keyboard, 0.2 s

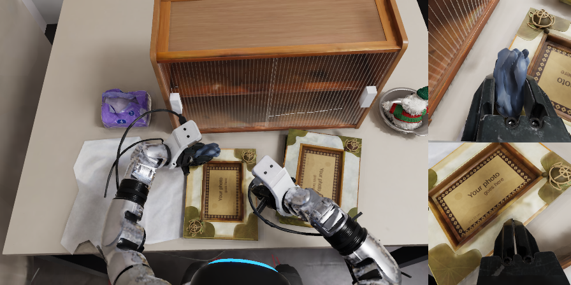R 45 821 285, -57 70 43, 61 0 79, 0. L -67 822 385, 74 60 30, 38 -1 -92, 28. Camera 860, -5 89 45, 100 6 0

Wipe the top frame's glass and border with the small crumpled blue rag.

R> s1 L> d27 r1 s2 x28
